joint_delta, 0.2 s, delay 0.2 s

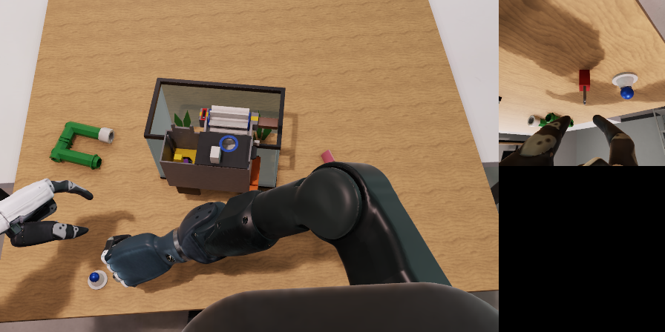R joints -97 5 123 18 -42 10 -23, 350 243 80, 50 48 -72, -69 72 0, 22, tips 11 95 173, 12 138 182, -3 97 122, -22 100 124, -41 101 123. L joints -108 92 -129 -28 -50 3 6, 370 264 236, 1 -67 -75, 100 -2 4, 44, tips -10 91 176, -11 150 186, 4 98 123, 23 100 124, 41 103 123. Camera 109 34 886, 45 -2 -89, -5 -100 0

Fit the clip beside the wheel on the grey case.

R512506497512496493507498t500500500l500500500 L500500500500500500500505t500500500i500500500l500500500
